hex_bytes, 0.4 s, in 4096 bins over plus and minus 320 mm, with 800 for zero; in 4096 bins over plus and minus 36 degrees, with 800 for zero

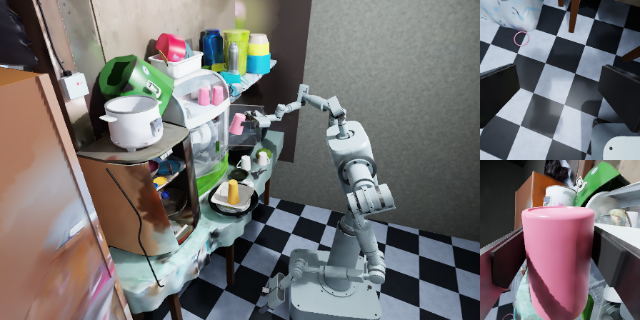R -4 672 1529, -79 -19 -58, -56 -15 82, 66. L 120 1450 913, -50 86 6, 14 2 99, 88. Base. Camera 1238, 0 52 85, 100 0 0

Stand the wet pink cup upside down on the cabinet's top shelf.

8FC8EB8F564E90B6B34B28028018008008008000158008007FD
